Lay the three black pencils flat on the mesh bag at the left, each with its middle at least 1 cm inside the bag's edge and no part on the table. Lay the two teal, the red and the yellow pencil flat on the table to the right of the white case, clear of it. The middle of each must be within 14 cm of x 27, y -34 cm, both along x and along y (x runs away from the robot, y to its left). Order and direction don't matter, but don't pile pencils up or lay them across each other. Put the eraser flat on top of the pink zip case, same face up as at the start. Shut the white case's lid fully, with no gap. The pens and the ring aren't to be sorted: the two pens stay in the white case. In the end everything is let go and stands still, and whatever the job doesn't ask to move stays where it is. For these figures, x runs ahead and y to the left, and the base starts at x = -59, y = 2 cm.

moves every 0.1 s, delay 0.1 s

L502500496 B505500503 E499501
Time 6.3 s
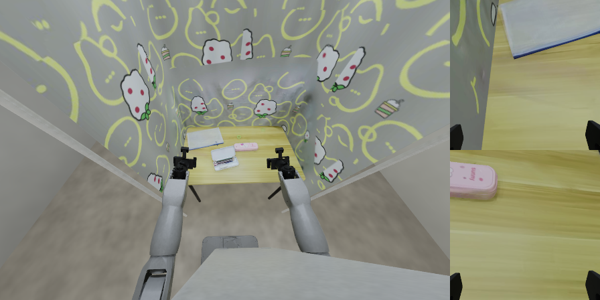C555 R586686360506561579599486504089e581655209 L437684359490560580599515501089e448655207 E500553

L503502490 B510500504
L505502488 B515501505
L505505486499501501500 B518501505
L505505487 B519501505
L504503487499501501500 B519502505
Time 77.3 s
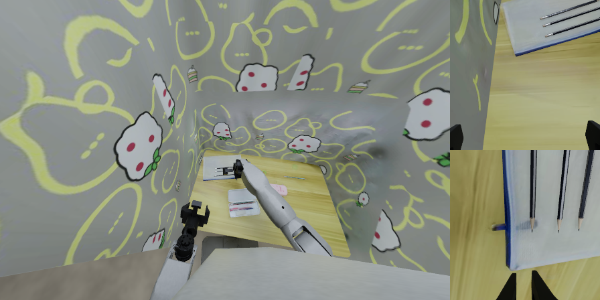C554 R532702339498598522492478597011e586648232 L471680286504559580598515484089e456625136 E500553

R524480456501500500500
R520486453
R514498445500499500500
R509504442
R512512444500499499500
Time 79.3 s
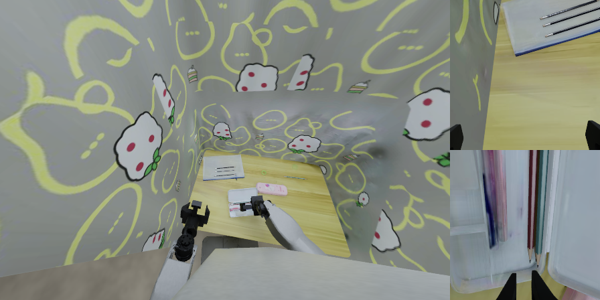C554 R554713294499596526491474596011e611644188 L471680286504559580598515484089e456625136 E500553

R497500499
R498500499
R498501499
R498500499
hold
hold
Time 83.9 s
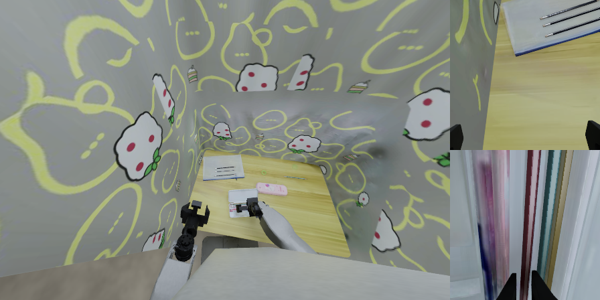C554 R550724293498597524490476597011e607645189 L471680286504559580598515484089e456625136 E500553

R518472500500500500500
R524470498499500499500
R525470499499501498500
R514481504
R504493509
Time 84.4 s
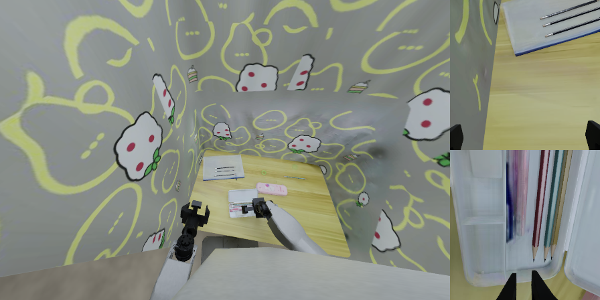C554 R558713290499598519490481598011e613643187 L471680286504559580598515484089e456625136 E500553

R501500511
R498500512503500501500
R497499514504500501500
R498499514503500501500
R498499513
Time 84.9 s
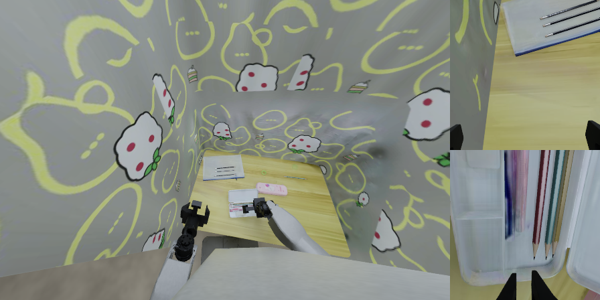C554 R558717290499598519490481598011e613643188 L471680286504559580598515484089e456625136 E500553

R499496512503500500500
R499493511503500500500
R500493510503500500500
R500493511503500500500
R500493511503500500500
R501493510503500500500
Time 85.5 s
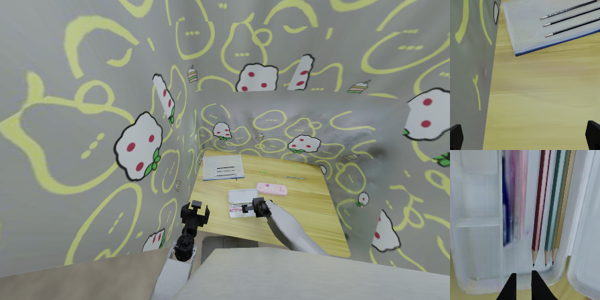C554 R558718291499598519490481598011e613643189 L471680286504559580598515484089e456625136 E500553

R501494508
R500497504
R501498503
R501498502
R500499501
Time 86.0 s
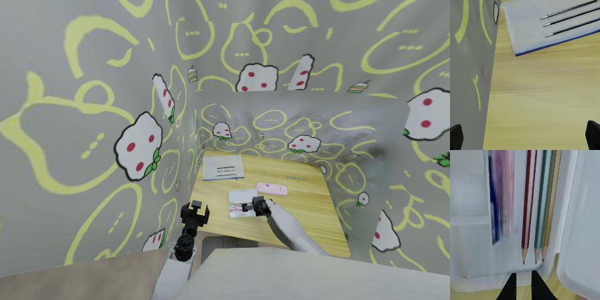C554 R557717292499598520490480597011e612643189 L471680286504559580598515484089e456625136 E500553

hold
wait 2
R501507501496502500500
R501514501493503500500
R500511502495503500500
R498508502496502500500
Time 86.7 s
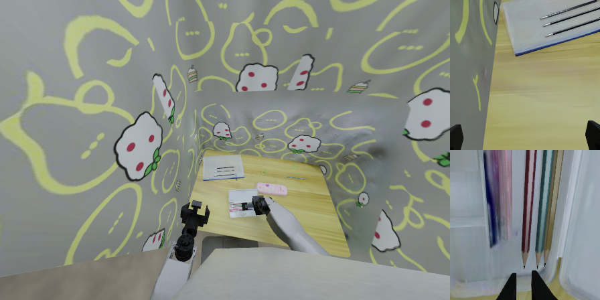C554 R558720294500599516492484598011e611645192 L471680286504559580598515484089e456625136 E500553

R498509500494502500500
R498509501496502500500
R498506503
R498506500
R498506499
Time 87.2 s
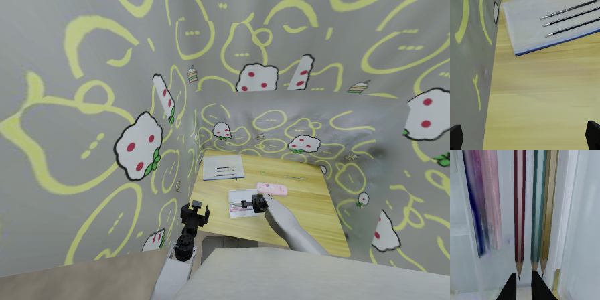C554 R558723295501599512494488599011e608646195 L471680286504559580598515484089e456625136 E500553

R496506497
R492505498
R491504499
R493502499
R497501500
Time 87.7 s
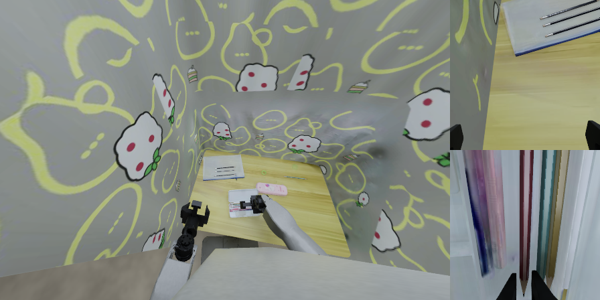C554 R556725294500599511494489599011e607646195 L471680286504559580598515484089e456625136 E500553

hold
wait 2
R500500499500500500495
R500500499500500500495
R500500499500500500495
R500500499500500500495
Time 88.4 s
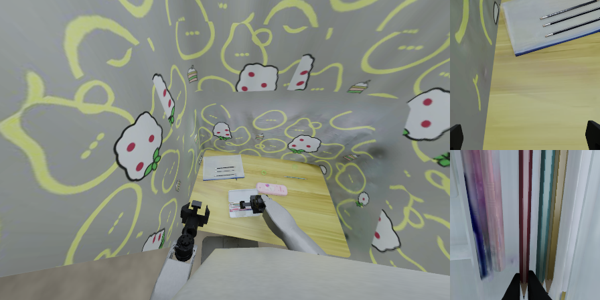C554 R556725294500599511494489599005e607646195 L471680286504559580598515484089e456625136 E500553

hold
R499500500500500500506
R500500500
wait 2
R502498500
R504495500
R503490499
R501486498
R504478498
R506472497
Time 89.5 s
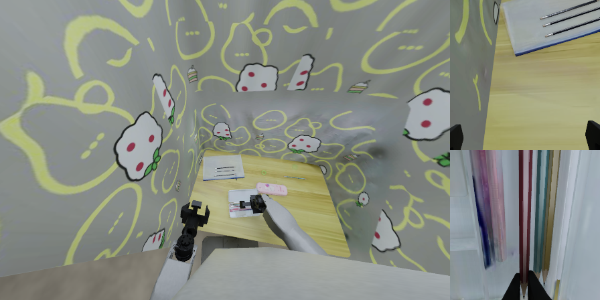C554 R555719294500599511494489599005e609645194 L471680286504559580598515484089e456625136 E500553

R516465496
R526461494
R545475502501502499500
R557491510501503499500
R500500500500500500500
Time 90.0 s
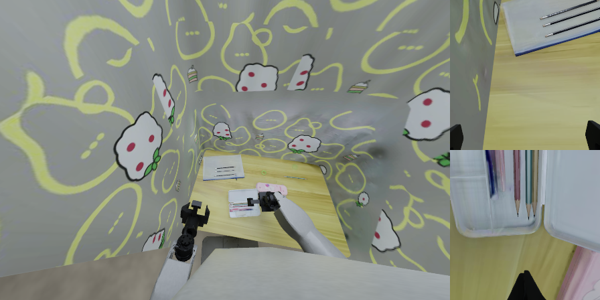C554 R571705296500599513497487599000e618642192 L471680286504559580598515484089e456625136 E500553

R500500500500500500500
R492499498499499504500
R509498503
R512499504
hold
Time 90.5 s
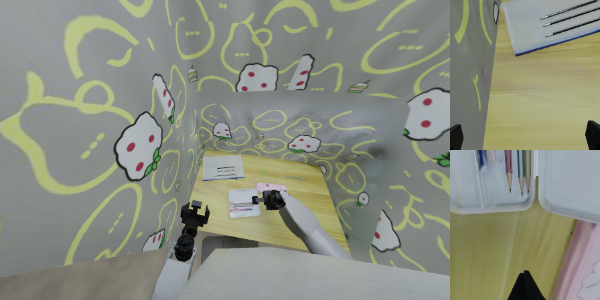C554 R572705296500599513497487599000e620641192 L471680286504559580598515484089e456625136 E500553

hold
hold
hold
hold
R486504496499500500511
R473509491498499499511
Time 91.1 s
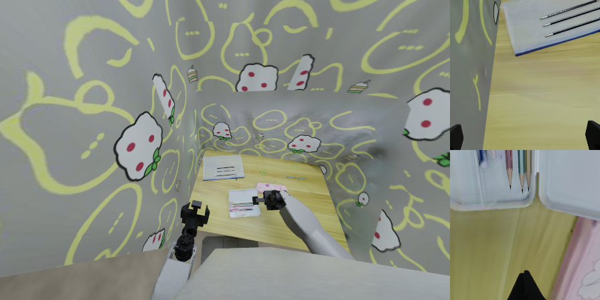C554 R571705296500599513497487599002e620641192 L471680286504559580598515484089e456625136 E500553

R472508490498499500506
R472507491498500501500
R475508493498500500500
R478507493
R478508495
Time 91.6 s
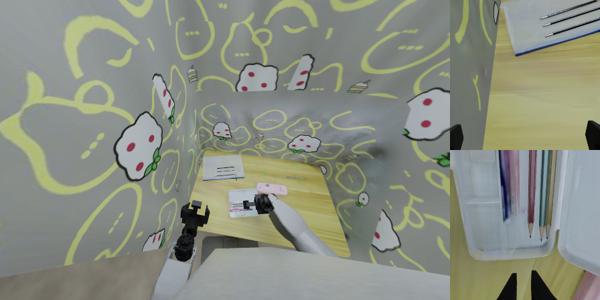C554 R558710290500600509494491599010e614644193 L471680286504559580598515484089e456625136 E500553

R482509497499500500500
R484509498
R487507499499500499500
R492504500
R496505503
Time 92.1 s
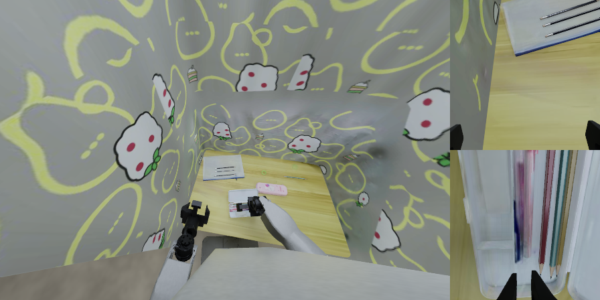C554 R548714288500600507493493599010e608646194 L471680286504559580598515484089e456625136 E500553

R499506504
R500507505
R499506505
R498506505
R498506505
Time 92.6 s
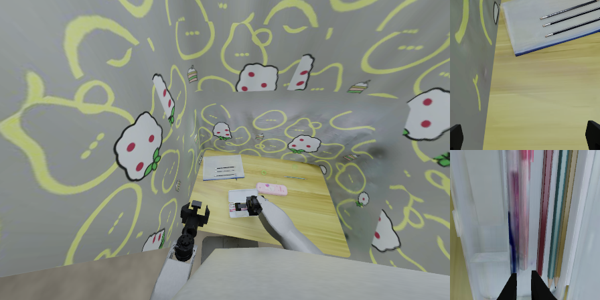C554 R548717289501600507494493600010e606647195 L471680286504559580598515484089e456625136 E500553

R499504504
R499501502
hold
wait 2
R497506503
R495511506499500500500
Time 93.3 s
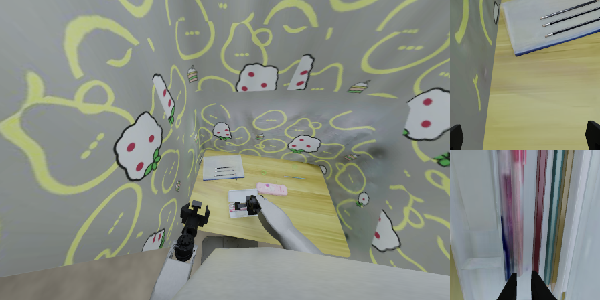C554 R548718291501600508494493600010e605647196 L471680286504559580598515484089e456625136 E500553

R495508504
R496505504
R496505504499499500500
R496506503
R497506503
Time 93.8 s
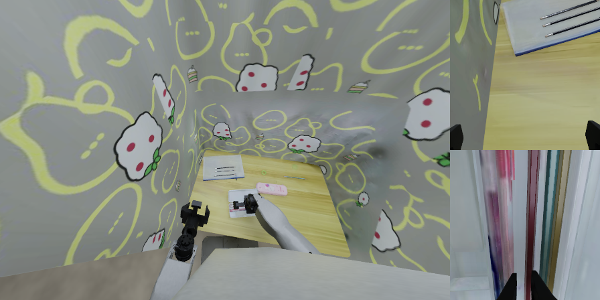C554 R545722293501600506493494600010e602648198 L471680286504559580598515484089e456625136 E500553

R498505502
R498504501
R498504500
R498505500
R499506499
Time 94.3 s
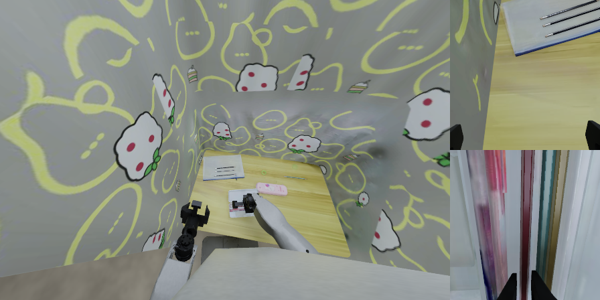C554 R545725293501600506493494600010e600649199 L471680286504559580598515484089e456625136 E500553

R499505498
R500503498
R500503498
R500502499
R500502499
R500502499
R500502499
R500502499
R500502499
R501502499
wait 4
R500501499500500500495
R500501499500500500495
R501502499500500500495
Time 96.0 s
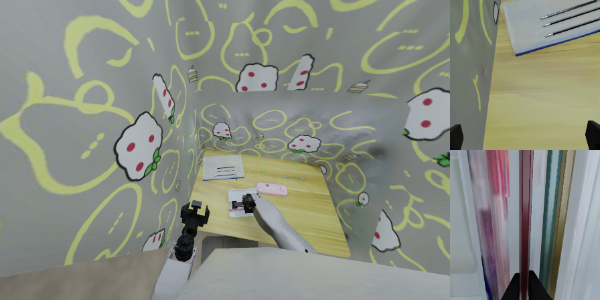C554 R544725293500600506493494600006e600649199 L471680286504559580598515484089e456625136 E500553

R501501498500500500495
R501501498500500500495
R501501499500500500506
hold
R501501499
R501501499
R501501499
hold
R501501499
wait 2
R501501499
R501501499
hold
R501501499
R502499499
R504496499
R503492499
R501489499
R501491501
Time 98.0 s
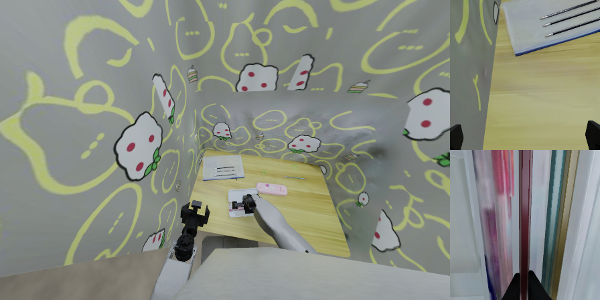C554 R544725292500600506493494600006e600649199 L471680286504559580598515484089e456625136 E500553

R501493503
R501495502
R501496502
R501495502
R501495502
R500497502
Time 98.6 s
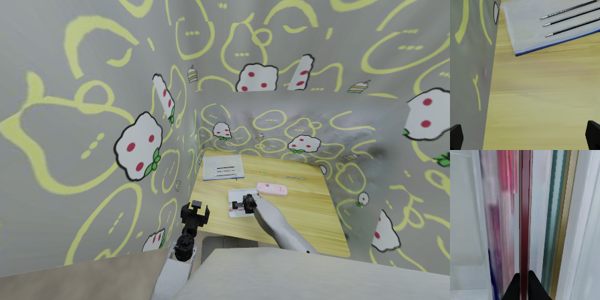C554 R544723293500600506493494600006e601648199 L471680286504559580598515484089e456625136 E500553

hold
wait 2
R500498500
R501497500
R501492500
R501488500
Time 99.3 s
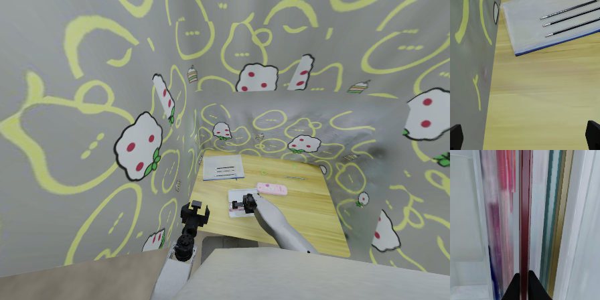C554 R544722292500600505493495600006e602648199 L471680286504559580598515484089e456625136 E500553

R503479498
R506472496
R519467497
R531467497501501499500
R548481505502503499500
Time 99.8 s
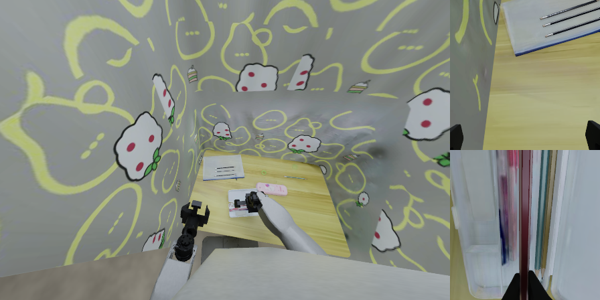C554 R548709292499600506493494600006e607646198 L471680286504559580598515484089e456625136 E500553

R557494512502503499500
R562502515502503499500
R560503515502503499500
R559503515502503499500
R558503515502502499500
